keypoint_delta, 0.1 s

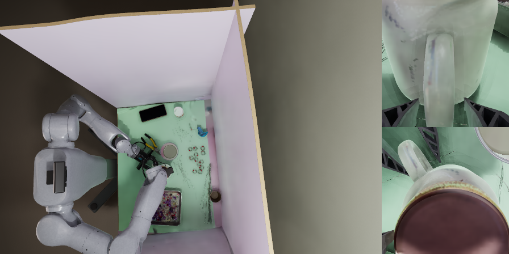R -171 1304 -95, 0 100 0, 93 0 37, 82. L -223 1399 -58, 69 53 -50, -59 0 -81, 35. Camera 1418, -1 99 13, 100 1 0

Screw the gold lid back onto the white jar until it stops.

R501498501495500499504499502 L500500500497500496502500503
